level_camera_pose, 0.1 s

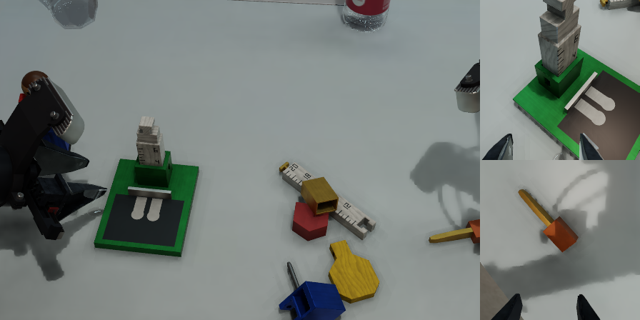R 296 527 407, -14 97 -22, 55 26 80, 39. L -168 569 442, 68 58 44, 54 0 -84, 44. Camera 623, 0 77 63, 100 0 0
R574632352486597478555526580039 L458642361568558544554500416044

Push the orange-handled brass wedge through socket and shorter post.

R574635353467593483512522597040 L458642360568558544554500416045
